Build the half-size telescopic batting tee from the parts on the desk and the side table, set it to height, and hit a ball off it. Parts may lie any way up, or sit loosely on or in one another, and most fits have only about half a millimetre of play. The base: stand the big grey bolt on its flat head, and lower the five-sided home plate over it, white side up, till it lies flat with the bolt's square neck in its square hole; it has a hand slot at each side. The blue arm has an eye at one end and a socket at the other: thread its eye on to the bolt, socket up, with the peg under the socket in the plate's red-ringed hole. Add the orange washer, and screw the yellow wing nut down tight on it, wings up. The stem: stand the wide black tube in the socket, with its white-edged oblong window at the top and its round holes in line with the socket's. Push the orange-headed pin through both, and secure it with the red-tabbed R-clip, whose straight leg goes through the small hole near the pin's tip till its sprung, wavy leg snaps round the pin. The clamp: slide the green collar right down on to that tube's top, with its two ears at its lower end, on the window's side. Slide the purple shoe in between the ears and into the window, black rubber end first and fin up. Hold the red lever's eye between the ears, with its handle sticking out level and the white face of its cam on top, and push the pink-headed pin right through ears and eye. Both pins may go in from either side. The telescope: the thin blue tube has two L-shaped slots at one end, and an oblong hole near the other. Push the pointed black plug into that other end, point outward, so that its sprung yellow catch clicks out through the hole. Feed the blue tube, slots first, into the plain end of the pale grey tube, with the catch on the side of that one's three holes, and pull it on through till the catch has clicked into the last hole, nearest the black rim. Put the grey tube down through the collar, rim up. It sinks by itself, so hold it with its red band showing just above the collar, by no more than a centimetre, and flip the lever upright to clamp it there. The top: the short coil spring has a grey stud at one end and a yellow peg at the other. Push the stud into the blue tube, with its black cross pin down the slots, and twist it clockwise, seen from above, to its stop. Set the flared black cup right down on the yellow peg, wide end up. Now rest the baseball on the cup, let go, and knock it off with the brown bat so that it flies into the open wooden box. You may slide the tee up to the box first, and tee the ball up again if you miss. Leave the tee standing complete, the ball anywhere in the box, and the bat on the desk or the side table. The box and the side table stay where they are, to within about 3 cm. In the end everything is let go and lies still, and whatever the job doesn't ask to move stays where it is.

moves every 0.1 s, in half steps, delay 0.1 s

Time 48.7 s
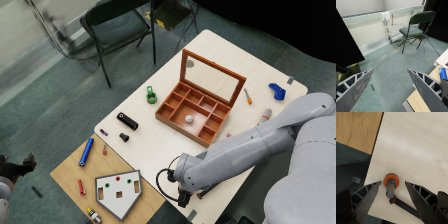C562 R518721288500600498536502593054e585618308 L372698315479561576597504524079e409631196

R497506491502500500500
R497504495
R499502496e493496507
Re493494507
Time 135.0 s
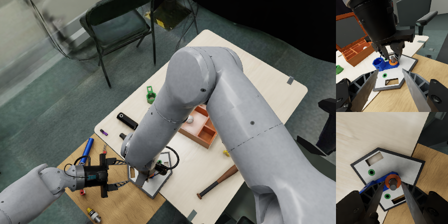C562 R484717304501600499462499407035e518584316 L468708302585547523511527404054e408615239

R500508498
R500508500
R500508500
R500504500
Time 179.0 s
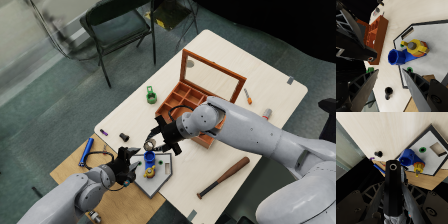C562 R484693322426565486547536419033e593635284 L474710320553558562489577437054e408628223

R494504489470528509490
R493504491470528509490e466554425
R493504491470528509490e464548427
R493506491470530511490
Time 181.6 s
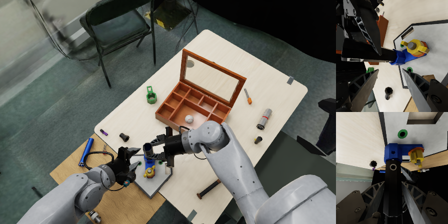C562 R482701319413550496504499400033e567657249 L474710320553558561489577437054e408628223

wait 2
R500504500
R500508500
R500510498
R498508500e483504493
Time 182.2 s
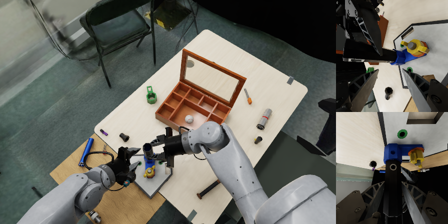C562 R482702319413550496504499400033e566657249 L474710320553558561489577437054e408628223

R498508500e481504493
R498510500
R500506500
hold
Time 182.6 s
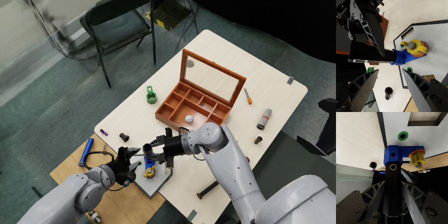C562 R481703319413550496504499400033e564658248 L474710320553558561489577437054e408628223

hold
hold
R500510500
R500516500
R500518500
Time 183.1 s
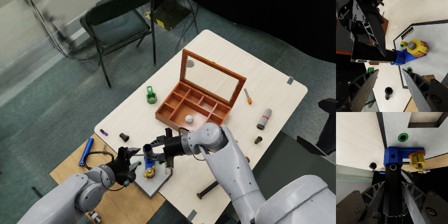C562 R481704319413550496504499400033e564658248 L474710320553558561489577437054e408628223

R500518500
R500516500
R500514500
R500514500
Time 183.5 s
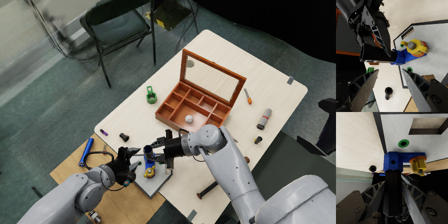C562 R482707319413550496504499400033e563658249 L474710320553558561489577437054e408628223

R500514500e486502498
R500508500e487502496
hold
hold
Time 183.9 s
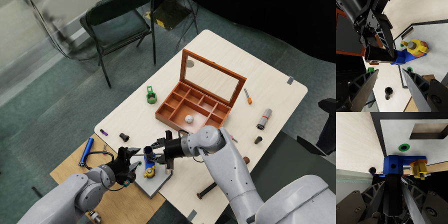C562 R482709319413550496504499400033e561658249 L474710320553558561489577437054e408628223

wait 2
R500502500502500500514
R500502500502500500514
R500502500500500500512
hold
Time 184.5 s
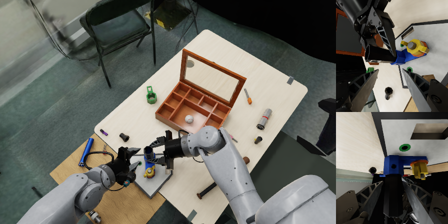C562 R481709319413549497504500400044e561658248 L474710320553558561489577437054e408628223

hold
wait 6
R514492500
R526484500
R552480507503498496500
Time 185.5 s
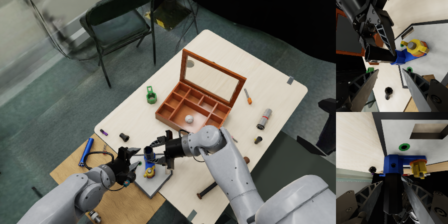C562 R483708319413549496504500400045e562658249 L474710320553558561489577437054e408628223

R566478507505496495500
R557484510505498495500
R556492514510494490500
R564492519515488486500
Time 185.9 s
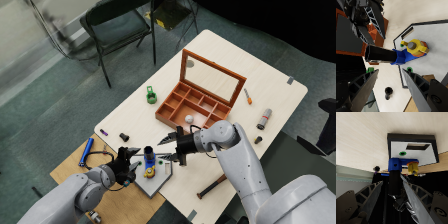C562 R493704321415552495507503400045e568657249 L474710320553558561489577437054e408628223

R573492527519486485500
R575494527519486485500
R575496527517486483500e562476529
R573496527517488483500e564472529
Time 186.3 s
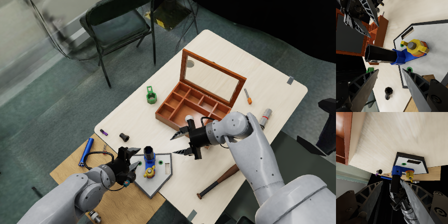C562 R506702325420560494517513402045e576654253 L474710320553558561489577437054e408628223

R575498525517486483500
R575498523517486485500
R573498525517488485500
R573500525515488482500e553464521
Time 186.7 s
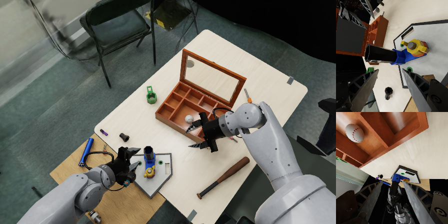C562 R520701331428569495529523407045e586649258 L474710320553558561489577437054e408628223

R575502525517486483500e557460524
R577504523517486483500
R575504523515486482500
R573502525517486483500
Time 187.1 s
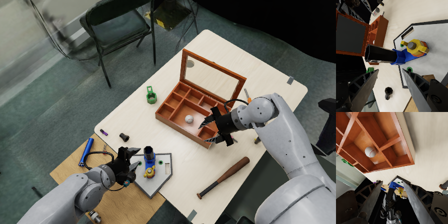C562 R534701336436577497540530414045e595643262 L474710320553558561489577437054e408628223

R569500524517488485500e540460515
R569502524517486485500e542456515
R575504525518484481500
R559504522513488484500
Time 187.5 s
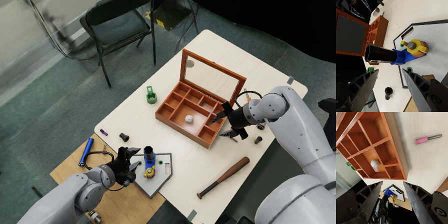C562 R548701341445584502553536423045e602637264 L474710320553558561489577437054e408628223

R557502522515488484500
R564502527521484481500
R547502520515488486500e519474505
R545504520515488486500e519474505
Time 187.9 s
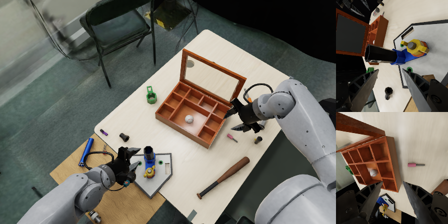C562 R559701347455589508564539434045e605633265 L474710320553558561489577437054e408628223

R560506527520482479500
R566506530522480477500
R562504531524480480500
R554506529524480480500
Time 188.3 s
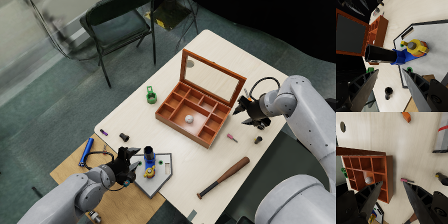C562 R570702353466593517577538449045e608629266 L474710320553558561489577437054e408628223

R548508528524482480500e520472499
R538510527524482480500e524462502
R543512524522478475500
R532512524522478477500
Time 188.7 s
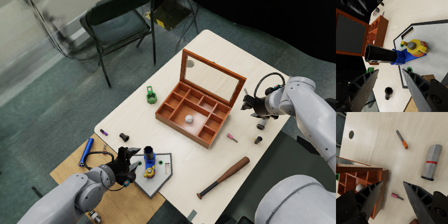C562 R580703360477592530589533468045e610625266 L474710320553558561489577437054e408628223

R528510525522480477500
R528512525522482477500e515470507
R528514525522480479500e514468511
R533518522522478477500
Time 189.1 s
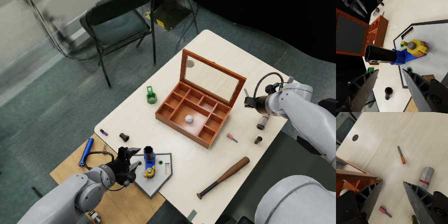C562 R585704367486589544596522486045e612622266 L474710320553558561489577437054e408628223

R529520519520482479500
R519516509513488486500
R514512511510490490500
R514512513510492490500
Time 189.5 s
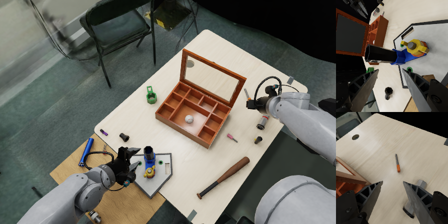C562 R590707371491584554599511500045e613619268 L474710320553558561489577437054e408628223

R514512511510492491500
R510506512509492493500
R509506508505494495500
R507506507505494495500
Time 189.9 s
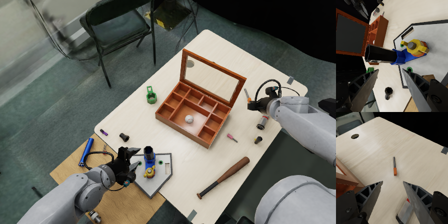C562 R593709373493581559600505506045e613619269 L474710320553558561489577437054e408628223

R509504510507494493500
R509506510507494493500
R503504505505498497500
hold
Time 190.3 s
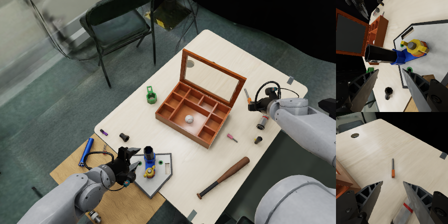C562 R594710375494578562600500510045e613619269 L474710320553558561489577437054e408628223

hold
hold
hold
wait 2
R501514508500498500485
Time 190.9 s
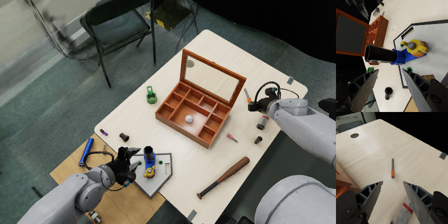C562 R594710375494578562600500510045e612620270 L474710320553558561489577437054e408628223

R499528518502498500485
R498536524502498500491
R496534524
R496528522
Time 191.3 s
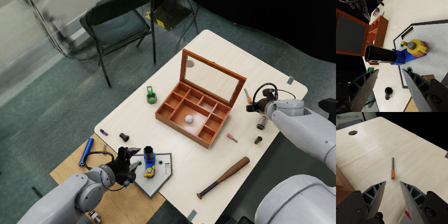C562 R594715378493578563599499511031e610623272 L474710320553558561489577437054e408628223

R497518516
R498514514
R498514514
R498514514
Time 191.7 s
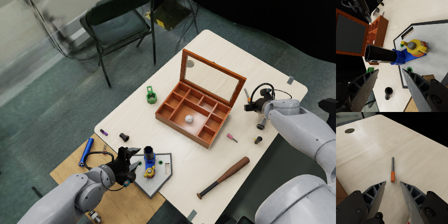C562 R594719381493577563599500511031e606627275 L474710320553558561489577437054e408628223

R498512512
R499508508
R499508508
R498510510
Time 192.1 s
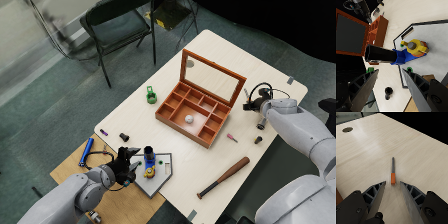C562 R593722383493577563599500511031e604629277 L474710320553558561489577437054e408628223

R499508508
R499504504
hold
hold
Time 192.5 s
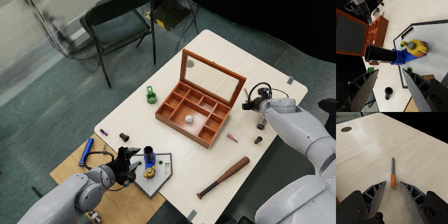C562 R593723384493577563599500511031e603630278 L474710320553558561489577437054e408628223

hold
R500502500500498500469
R500500500500498500469
R500500500500500500483
